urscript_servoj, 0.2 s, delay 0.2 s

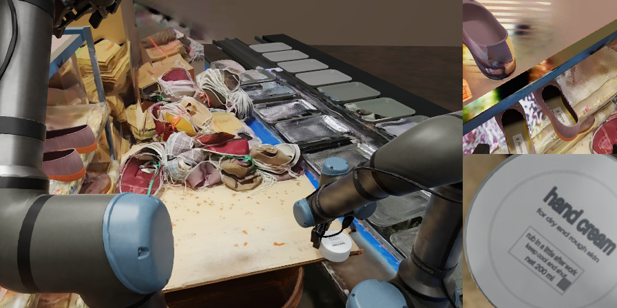R joints -75 -92 -140 -36 90 -214, 380 -342 21, 0 0 -100, -75 67 0, 62. L joints -97 -79 -53 -112 127 -50, 366 290 738, 44 56 -70, 79 -62 0, 88. Camera -417 72 910, 83 -11 -54, -14 -99 0
servoj([-1.3151, -1.6106, -2.4521, -0.6236, 1.5760, -3.7303]) # right
rq_move(75) # right
servoj([-1.6926, -1.3764, -0.9245, -1.9529, 2.2216, -0.8807]) # left
rq_move(0) # left

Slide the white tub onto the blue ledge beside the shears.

servoj([-1.3657, -1.5744, -2.4890, -0.6189, 1.5718, -3.6813]) # right
